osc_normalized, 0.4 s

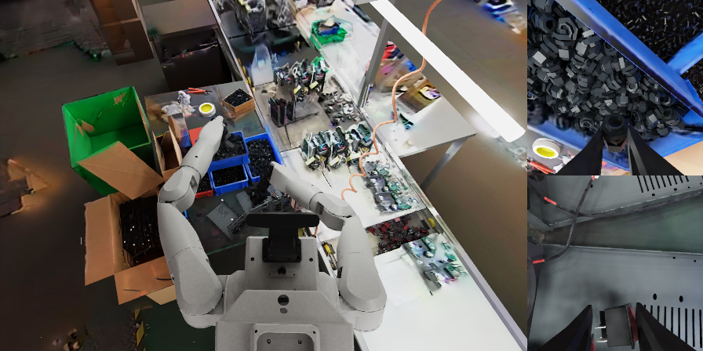R 599 123 46, -36 44 -82, 82 57 -6, 37. L 830 301 211, 17 11 -98, -81 58 -7, 21. Camera -175 23 1475, 55 3 -84, 3 -100 -2

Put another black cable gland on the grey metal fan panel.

[0.000, 0.000, -0.006, 0.000, 0.007, 0.005, -0.15, 0.000, 0.000, 0.000, 0.000, 0.000, 0.000, 1.00]
